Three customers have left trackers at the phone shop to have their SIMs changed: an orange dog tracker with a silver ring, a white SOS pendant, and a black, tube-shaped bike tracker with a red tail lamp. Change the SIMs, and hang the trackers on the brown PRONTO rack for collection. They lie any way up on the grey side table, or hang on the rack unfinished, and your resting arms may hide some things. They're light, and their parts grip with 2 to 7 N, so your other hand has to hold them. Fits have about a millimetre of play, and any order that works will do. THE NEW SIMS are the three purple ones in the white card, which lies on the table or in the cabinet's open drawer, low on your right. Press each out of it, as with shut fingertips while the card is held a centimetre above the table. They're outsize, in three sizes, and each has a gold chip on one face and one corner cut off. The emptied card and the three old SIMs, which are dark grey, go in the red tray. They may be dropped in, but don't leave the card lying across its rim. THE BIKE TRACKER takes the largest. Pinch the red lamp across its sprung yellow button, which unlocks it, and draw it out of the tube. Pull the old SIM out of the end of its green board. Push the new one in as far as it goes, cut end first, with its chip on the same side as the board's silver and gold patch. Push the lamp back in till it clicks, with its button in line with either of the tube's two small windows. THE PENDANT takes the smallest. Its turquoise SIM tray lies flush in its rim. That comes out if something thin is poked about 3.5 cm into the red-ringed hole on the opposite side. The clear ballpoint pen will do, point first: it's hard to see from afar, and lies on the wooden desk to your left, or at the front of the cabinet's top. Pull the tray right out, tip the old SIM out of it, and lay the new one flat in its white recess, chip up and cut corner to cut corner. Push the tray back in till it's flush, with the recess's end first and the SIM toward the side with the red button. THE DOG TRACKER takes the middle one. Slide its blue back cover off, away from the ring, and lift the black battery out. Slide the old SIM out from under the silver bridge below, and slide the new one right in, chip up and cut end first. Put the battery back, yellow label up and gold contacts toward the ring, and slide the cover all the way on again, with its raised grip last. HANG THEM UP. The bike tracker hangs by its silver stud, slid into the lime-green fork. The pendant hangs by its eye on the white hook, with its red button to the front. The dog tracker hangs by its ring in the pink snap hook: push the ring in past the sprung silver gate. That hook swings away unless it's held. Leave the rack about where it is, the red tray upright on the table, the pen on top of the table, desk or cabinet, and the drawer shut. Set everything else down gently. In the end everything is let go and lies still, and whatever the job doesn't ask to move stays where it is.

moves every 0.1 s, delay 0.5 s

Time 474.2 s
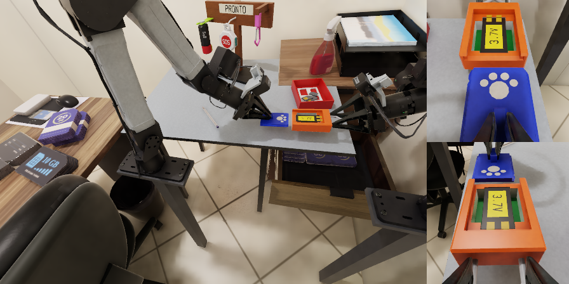C547 R571602348412542523525501597040 L531601357583550476473498404010

L505495504
L503497502
L501499501
hold
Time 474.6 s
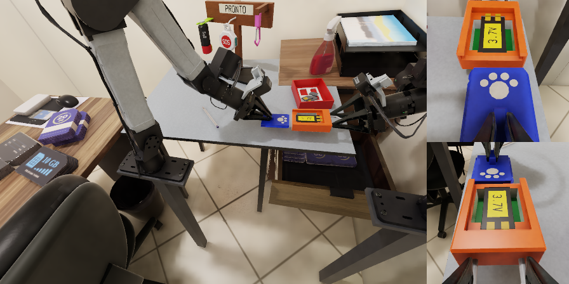C547 R571602348412542523525501597040 L532601357583551476474497404009

hold
L503499500
L505499499
L506499499
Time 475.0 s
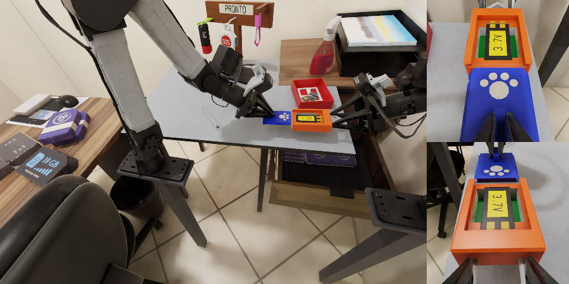C547 R571602348412542523525501597040 L533600358584550477474499403010

L506500499
L506500499
L506500498
L506500498
L506501499
L504501500
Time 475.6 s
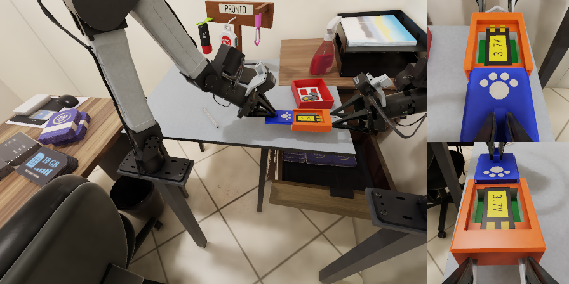C547 R571602348412542523525501597040 L535599358584549477473499404009

L502501500
hold
hold
L508500498499500500508
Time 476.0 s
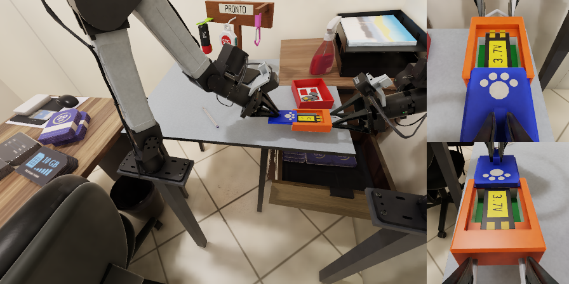C547 R571602348412542523525501597040 L537599357584549477473500404009

L516499496
L521499494
L522499494
L521499495
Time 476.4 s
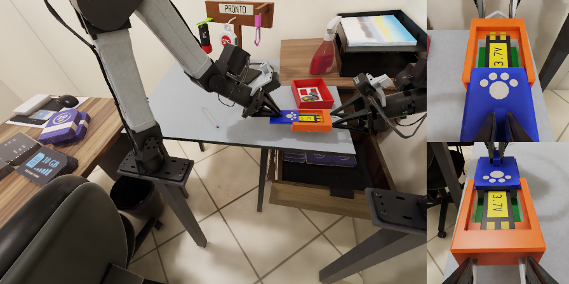C547 R571602348412542523525501597040 L537599357584549477474499404009

L518499496
L515500497
L509500498
L507501499500499500500
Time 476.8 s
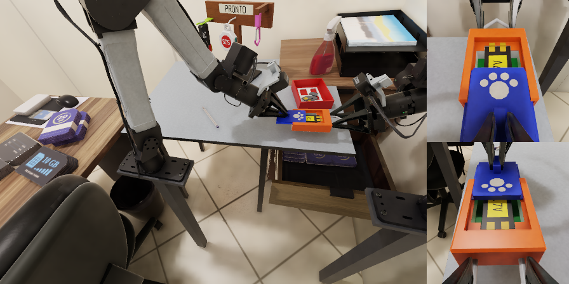C547 R571602348412542523525501597040 L543599356584549476473499404010

L507500499
L508500499
L510499498
L511498498
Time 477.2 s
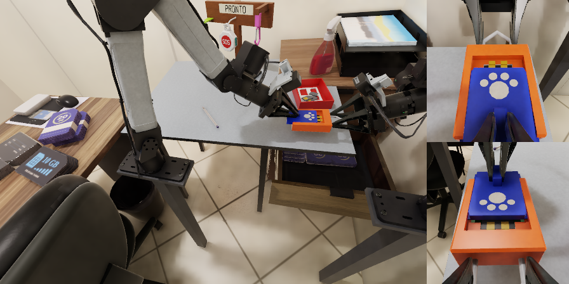C547 R571602348412542523525501597040 L549598354584549476473499404010

L511497497
R499498500 L510496497
R498497500 L508495498
R499498500 L504497499
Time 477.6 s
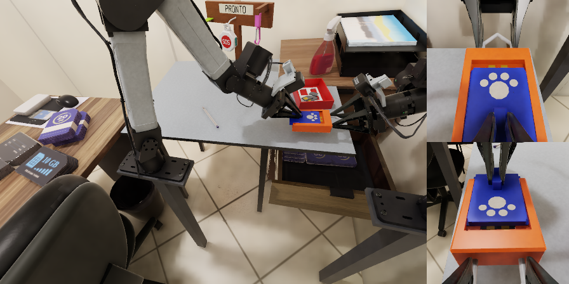C547 R571602348413543523526501597040 L551599354584549476473499404010

L502498499
L502499499
L502498499
L502498499
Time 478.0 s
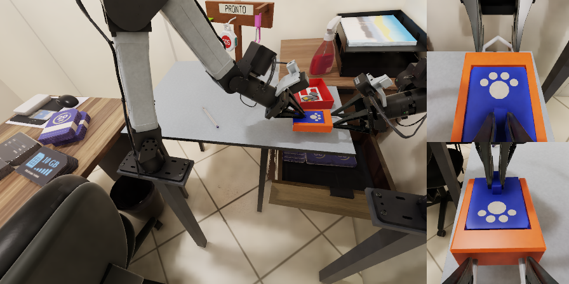C547 R571602348413543523526501596040 L553599353584550477473499404010

L502498499
L502498499
L502498499
L502499500
L502498500
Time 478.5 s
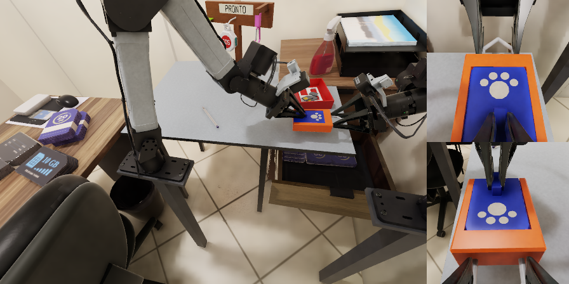C547 R571602348413543523526501597040 L553599353584550477474499404010

L502498499
L502498499500500499519
L501498499500500499519
L497502501499500500510
R501504499 L493507503
R501505499 L493507502
R501505499 L494507500
R501505499 L487495506500499501500
R501504499 L480482511
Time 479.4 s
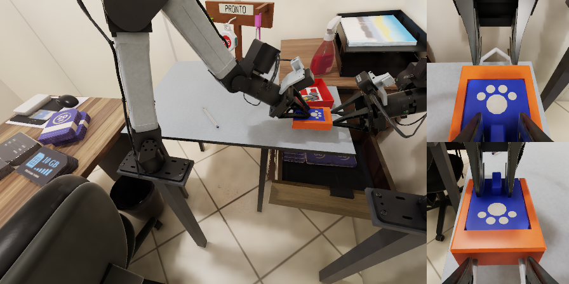C547 R571601349411540524526500597040 L555597352585547476473500404028

R501503499 L479473513502499499500
L482459513504499496500
L481456510503499496500
L483456517502493499500
L487454524502488500500
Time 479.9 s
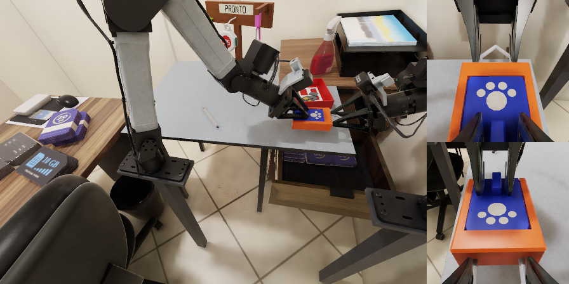C547 R571601349412541523526500597040 L554597353584549476474497404028

L492456528502486500500
R494488502501498501490 L493458536504485500500
R487475504502495502490 L489462541504486500500
R482464506503493503490 L487464545504486501500
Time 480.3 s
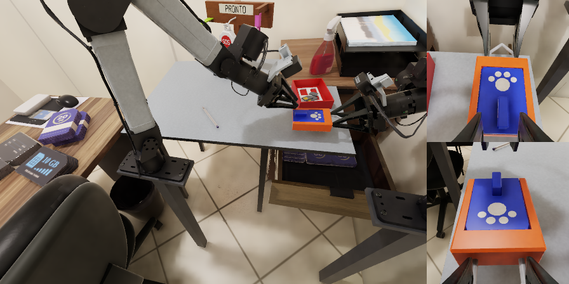C547 R571602348412542523526500597040 L545588357583551479478495403028

R486466508505495502490 L490468536505489499500
R489492507503497504490 L490473537505490500500
R490516505500497505490 L487480539503490502500
R488533502497497506490 L485482546503489503500
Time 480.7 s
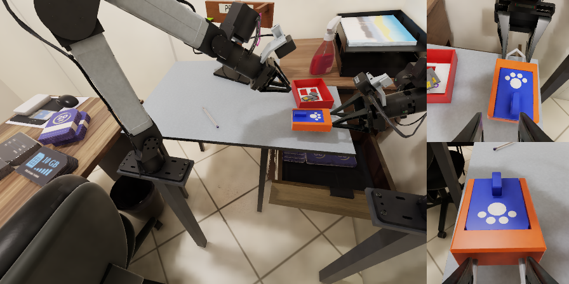C547 R570601348412542521524502597040 L542580363583555487489493401028

R490527497495498505490 L490487535503492502500
R493521492495499504490 L493497532503490502500
R496517492497500504490 L494503530503489503500
R497518492497500504490 L494504533502487503500
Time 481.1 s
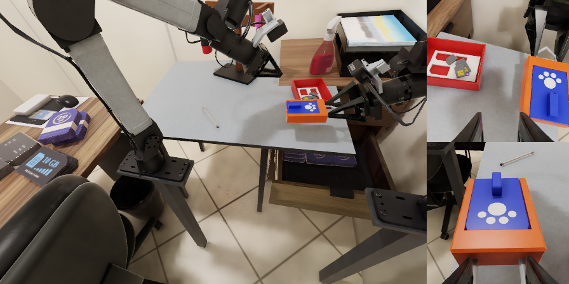C547 R566595351410541518518498598040 L537575374581558496501491400028

R496513490496500503490 L495500527502489502500
R497513492497500503490 L499496517503493500500
R497514494498500503490 L502494509503496500500
R497516493497499503490 L502495504
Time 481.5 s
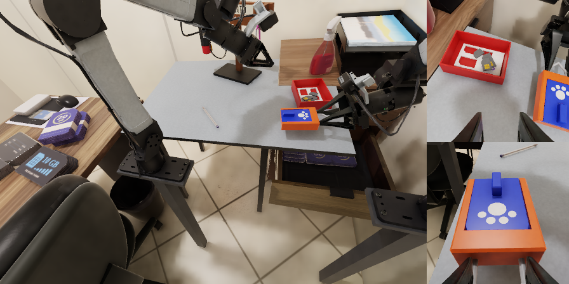C547 R564603353409539516516498599040 L534573384579561504511491401028

R497511491496499503490 L502496503
R497509492497499503490 L502495503
R497508494499499503490 L501495503
R497508494 L501495503
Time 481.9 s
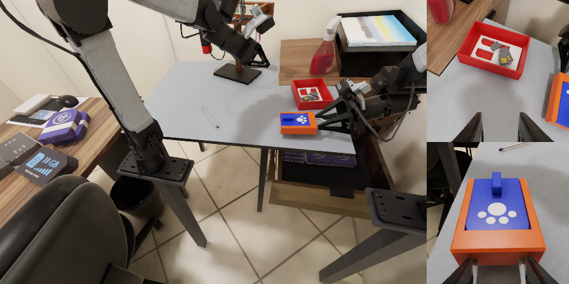C547 R564608353409539516516498599040 L533576390577563510520491402028

R499504496500500502490 L502495503
R502502498501501502490 L502495503
R503502499 L502495502
R502502498 L502495501
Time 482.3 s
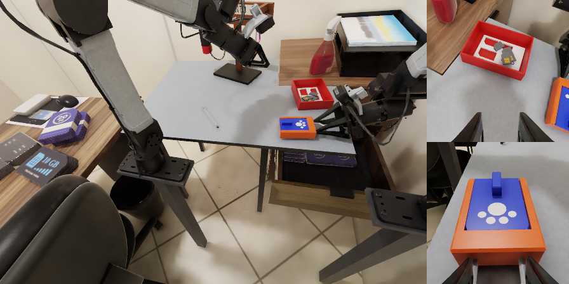C547 R564612352409539515516501599040 L532576390577563511521491403028

R501502497 L502495501
R501501497 L502495500
R501501497 L502495500
R501501497 L501496500
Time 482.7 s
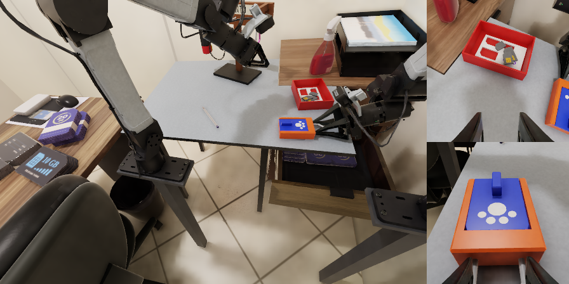C547 R563612353409538515516500599040 L532576391576564512522492403028

R501501498 L500497500
R501501498 L500497500
L500498500
L500498500
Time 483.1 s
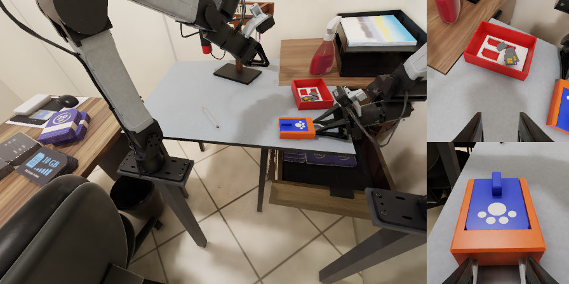C547 R563613353409538515516500599040 L532576391576563513522493403028

hold
hold
hold
hold
